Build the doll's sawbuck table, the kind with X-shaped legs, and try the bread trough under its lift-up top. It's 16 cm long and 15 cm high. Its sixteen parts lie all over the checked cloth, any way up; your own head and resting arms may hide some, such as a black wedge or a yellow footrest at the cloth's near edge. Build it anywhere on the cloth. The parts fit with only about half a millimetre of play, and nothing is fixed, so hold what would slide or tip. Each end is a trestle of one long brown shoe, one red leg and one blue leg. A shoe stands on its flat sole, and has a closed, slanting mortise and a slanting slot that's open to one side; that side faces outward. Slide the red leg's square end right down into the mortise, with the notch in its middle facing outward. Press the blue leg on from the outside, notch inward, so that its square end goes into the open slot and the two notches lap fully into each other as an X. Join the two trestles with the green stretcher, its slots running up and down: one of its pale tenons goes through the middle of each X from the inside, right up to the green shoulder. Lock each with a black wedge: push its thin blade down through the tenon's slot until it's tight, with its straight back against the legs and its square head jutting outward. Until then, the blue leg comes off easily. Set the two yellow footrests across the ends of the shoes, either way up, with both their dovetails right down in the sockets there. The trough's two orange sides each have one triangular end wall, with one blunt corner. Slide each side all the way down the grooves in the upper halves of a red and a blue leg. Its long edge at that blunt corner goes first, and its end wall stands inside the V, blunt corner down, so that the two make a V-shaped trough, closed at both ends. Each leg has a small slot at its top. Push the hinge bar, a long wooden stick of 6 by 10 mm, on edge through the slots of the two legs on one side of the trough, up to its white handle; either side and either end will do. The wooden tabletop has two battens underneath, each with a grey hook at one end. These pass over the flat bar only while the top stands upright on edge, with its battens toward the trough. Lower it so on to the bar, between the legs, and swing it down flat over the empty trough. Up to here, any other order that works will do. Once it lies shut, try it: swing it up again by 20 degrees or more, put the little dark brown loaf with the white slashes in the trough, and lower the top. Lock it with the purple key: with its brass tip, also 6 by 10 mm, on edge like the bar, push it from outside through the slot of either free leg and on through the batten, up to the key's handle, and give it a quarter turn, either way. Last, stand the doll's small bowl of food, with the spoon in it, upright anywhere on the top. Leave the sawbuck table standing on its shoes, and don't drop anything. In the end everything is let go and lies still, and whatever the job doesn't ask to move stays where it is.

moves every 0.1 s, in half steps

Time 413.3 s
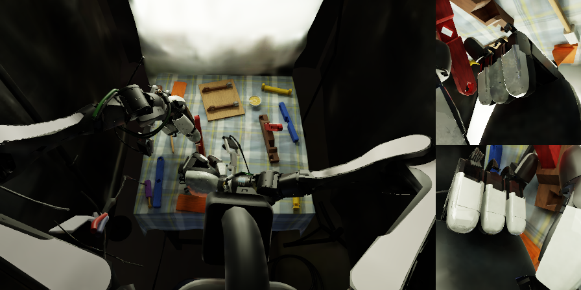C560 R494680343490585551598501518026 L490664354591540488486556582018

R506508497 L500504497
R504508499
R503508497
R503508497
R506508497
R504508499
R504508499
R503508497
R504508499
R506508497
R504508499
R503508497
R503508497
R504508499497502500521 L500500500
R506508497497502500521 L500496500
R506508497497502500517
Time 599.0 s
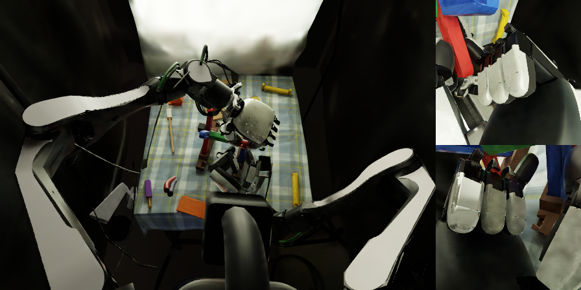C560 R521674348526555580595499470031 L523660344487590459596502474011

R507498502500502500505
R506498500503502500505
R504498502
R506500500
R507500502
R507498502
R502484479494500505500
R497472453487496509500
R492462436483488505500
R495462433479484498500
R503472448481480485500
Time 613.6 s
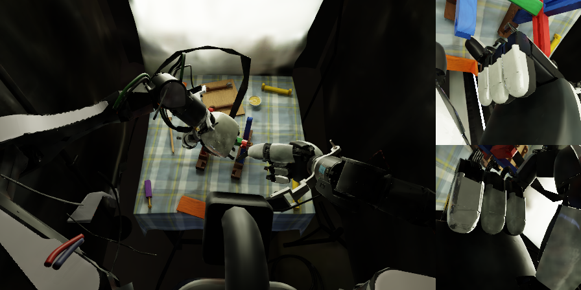C560 R525635327423489563474416453017 L493658340458588477591541490025

R509502533528488477490
R509502533529488475490
R509504533528488474490
R507506534528488474490
R509508536528488474490
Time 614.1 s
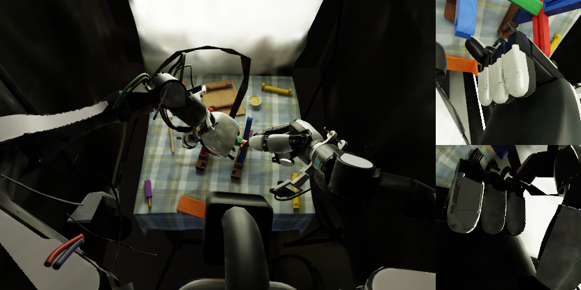C560 R527635335414491551465438429017 L493658340458588477591541490025

R510512537526490473490
R510512537524490472490
R509514536522490474490
R509514533519492477490
R509514527515494481490
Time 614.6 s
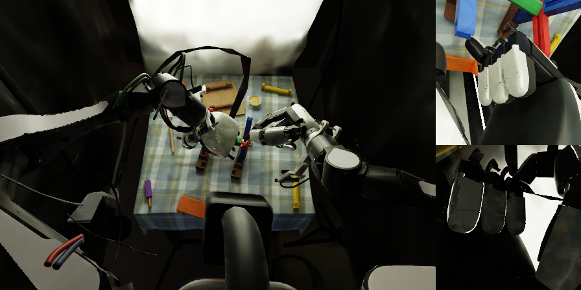C560 R528637343409500540463462415017 L493658340458588477591541490025

R508514520512496483490
R508512517509496486490
R509512516507498488490
R511510517510498488490
R509510516510498488490
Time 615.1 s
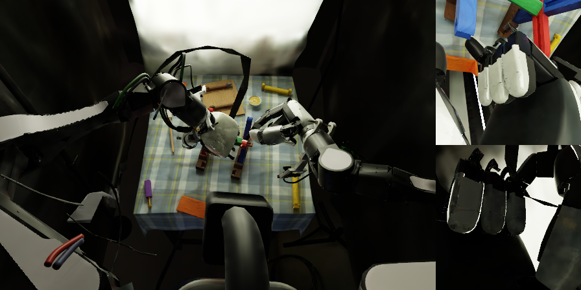C560 R528640345407507535464473410017 L493658340458588477591541490025

R508510514507498490490
R508504512503502494490
R508500509
R507496507
R508496509
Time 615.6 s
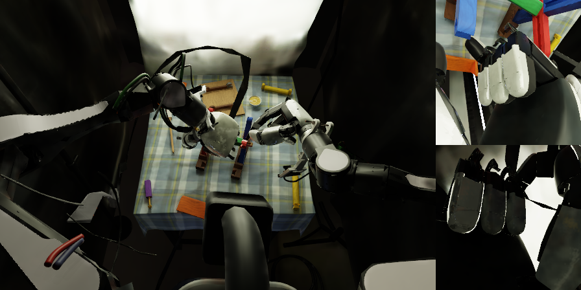C560 R528642346406509534465476410017 L493658340458588477591541490025

R508496509
R508496509
R510496507
R510496507
R510496507
R507496507
R508496509
R505496506
R507496504
R507496504
R507498504
R504498504
R504498504
R504496504
R504496504
R504496504
R504496504
R508506512506498492490
R511514517512494483490
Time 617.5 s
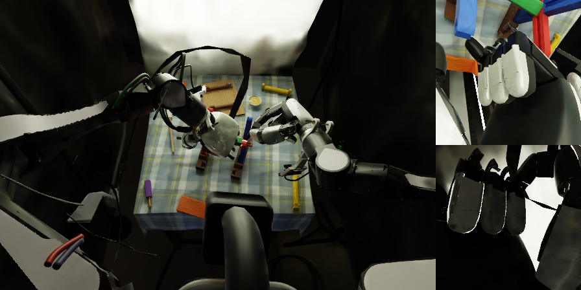C560 R529642347406511534465479409017 L493658340458588477591541490025

R512518519512494483490
R511518514509496486490
R508522512509494483490
R505526511509492483490
R505526511508494485490
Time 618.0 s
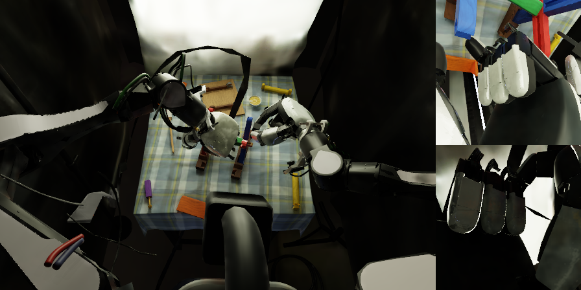C560 R530647350406520528470492405017 L493658340458588477591541490025

R505522509506496486490
R504512507506498492490
R504510507504498493490
R505512509504498493490
R505514509504498493490
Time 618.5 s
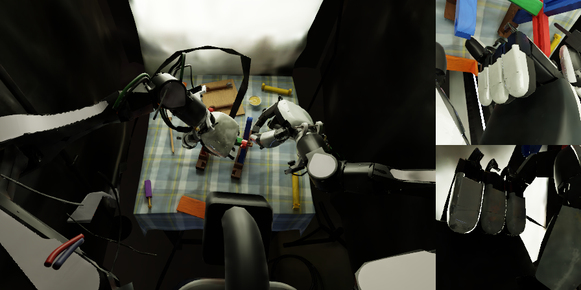C560 R530651350407526525474498404017 L493658340458588477591541490025

R505514509503498492490
R505508509
R504500507
R504498504
R504496504
R503496506
R503496506
R504496504
R505496506
R505496506
R505496506
R505496506
R505496506
R504496507
R503496506
R498498507
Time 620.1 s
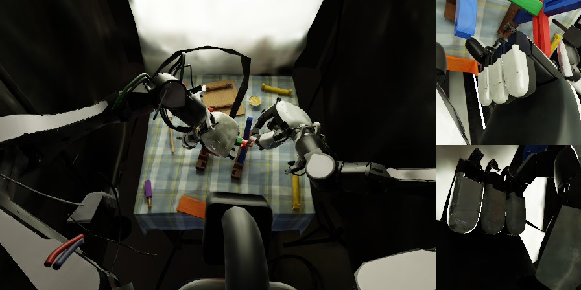C560 R530653351407529524475499403017 L493658340458588477591541490025

R493498510
R494498508
R497496506
R501496504
R503496506
R503496506
R503498506
R503498506
R501498504
R503496503
R503496503
R503496503
R504496504
R504496504
R501498504
R500498503
R501502501
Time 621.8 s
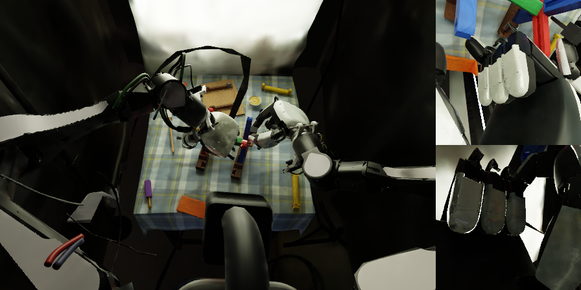C560 R529653352407529524475499403017 L493658340458588477591541490025

R501508499
R501510499
R501512501
R503506503
R504502504
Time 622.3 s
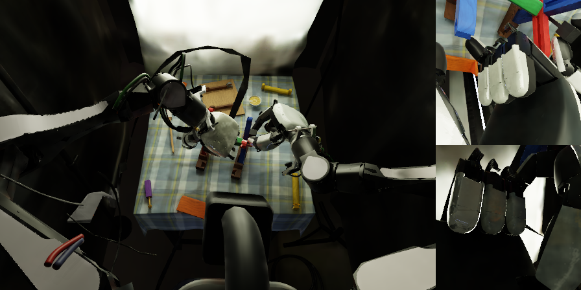C560 R529655351407529524475499403017 L493658340458588477591541490025

R504498504
R503498506
R503498506
R501498504
R503498503
R503498503
R504496504
R503496503
R503496503
R503498503
R501498504
R501500504
R500504506
R501508504
R501510504
R503512503
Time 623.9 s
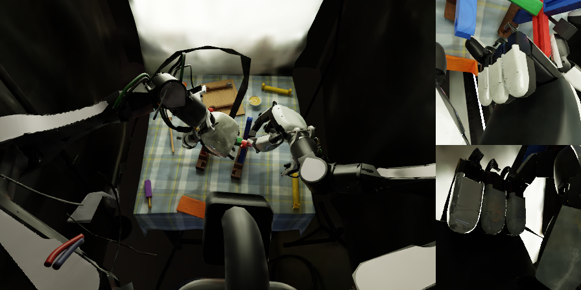C560 R528657351407529524475499403017 L493658340458588477591541490025

R501512504
R503508503
R503502503
R501498504
R503498506
R503498503
R503498503
R503498503
R501498504
R503498503
R503498503
R503496503
R501496504
R501496504
R501502504
R501506504
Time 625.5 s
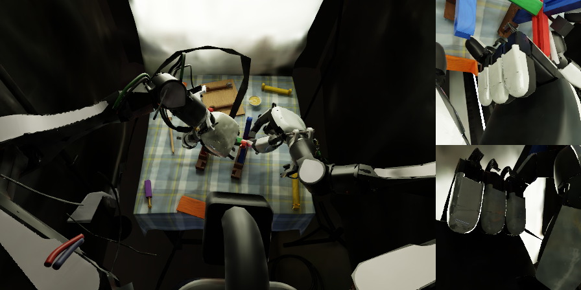C560 R528659351407529524475499403017 L493658340458588477591541490025

R501510504
R501512504
R501512504
R503512503
R503512503
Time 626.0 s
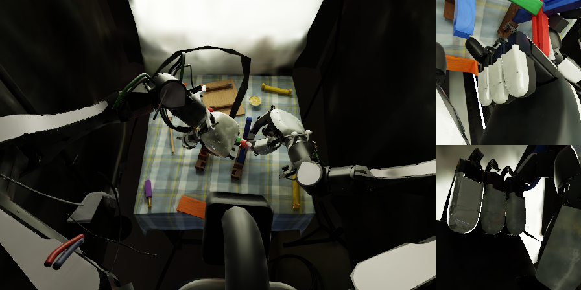C560 R528662352407528524475500403017 L493658340458588477591541490025

R503514503
R503514503
R503514503
R504510504
R506508503
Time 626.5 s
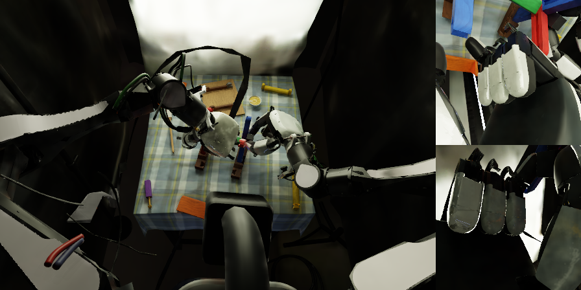C560 R527663352407527524475501403017 L493658340458588477591541490025

R506508503
R506508503
R506508503
R506508503
R506508503
R504508502
R506508500
R506508500
R507508502
R504508502
R504508502
R506504503500502497516
R505498506501502499516
R507500504501502499512
R503496503500500500507
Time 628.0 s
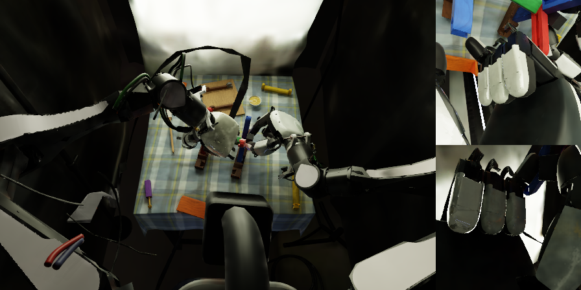C560 R528663352407528525474500403021 L493658340458588477591541490025

R503496503500500500506
R501494504503500500505
R501494504503502500505
R501494504
R524488499
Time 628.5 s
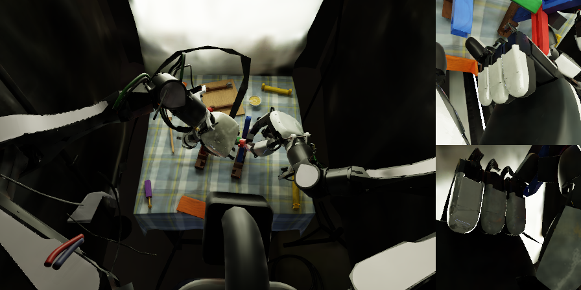C560 R528664352407528524475500403023 L493658340458588477591541490026

R545482496500500500500
R560488520498502489500
R563494550499502479500
R556492568501504480500
R538488555502504487500
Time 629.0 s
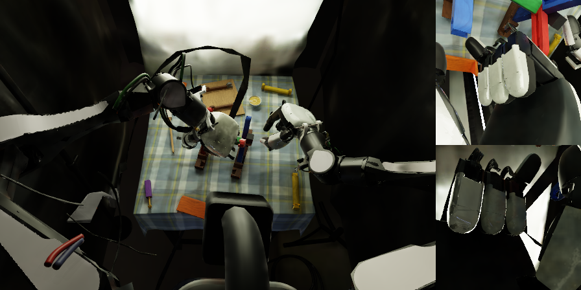C560 R540664358411540523475500403023 L493658340458588477591541490026

R524490546500502489500
R518496543498500486500
R518496549498500486500
R518496552499500484500
R515496549499502484500
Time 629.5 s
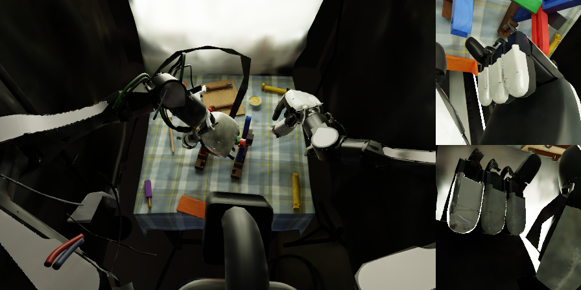C560 R546665367418553521475500403023 L493658340458588477591541490026

R514496547498502486500
R511496544496500484500
R513496546498500483500
R510496546499502484500
R510498546498502486500
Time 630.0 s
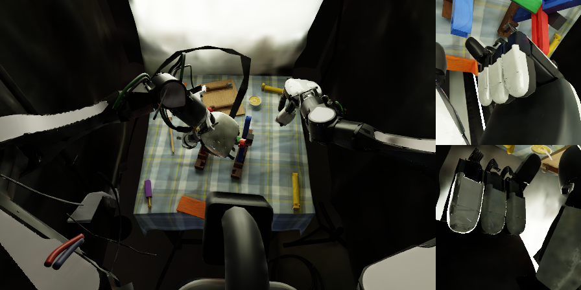C560 R552667378429568519474500403023 L493658340458588477591541490026

R510498546498502486500
R510498546498502483500
R517500556495500477500
R519504567494500473500
R512500557498502480500
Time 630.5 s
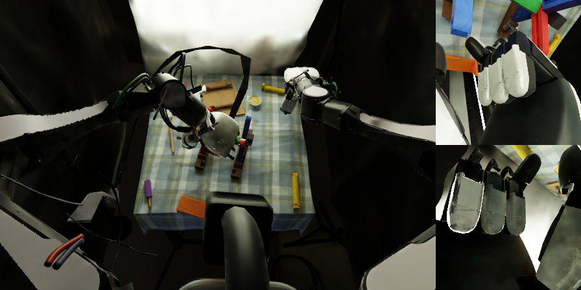C560 R558669389446583515474501403023 L493658340458588477591541490026

R508502558496502481500
R515506563494500476500
R512504560496502479500
R507502554499502484500
R505506550498502486500
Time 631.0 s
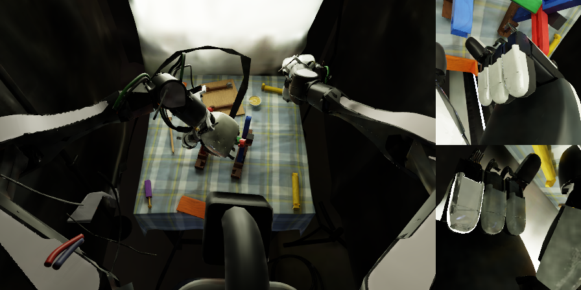C560 R563671401462592511474501403023 L493658340458588477591541490026

R502502534497500491500
R502502531499500493500
R506502533499500490500
R509502533499502490500
R501500521
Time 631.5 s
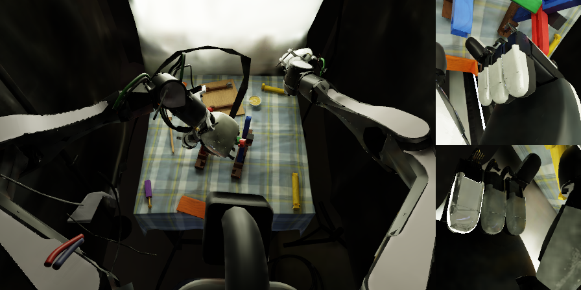C560 R566673408470595509474501403023 L493658340458588477591541490026

R498502516500500497500
R500504514499500496500
R504504516
R502504514500502497500
R502504514500500494500
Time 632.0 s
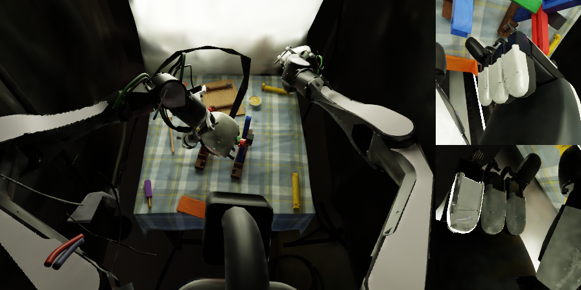C560 R567674412473596508474501404023 L493658340458588477591541490026

R504506513
R501506510
R501502504
hold
R501496501
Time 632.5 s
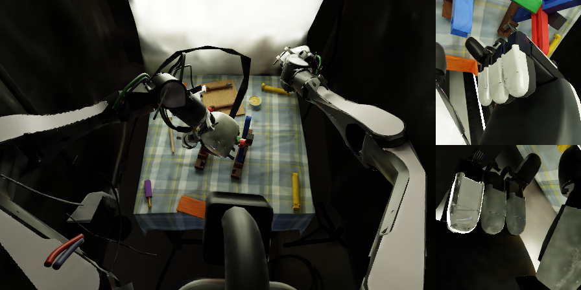C560 R567675413474596508474501403023 L493658340458588477591541490026

R501496501
R501496501
R501496501
R500496500
hold
R500498500499500499512
R501498501500500500512
R496510501500500500510
R493520501501500499508
R489524500500500500506
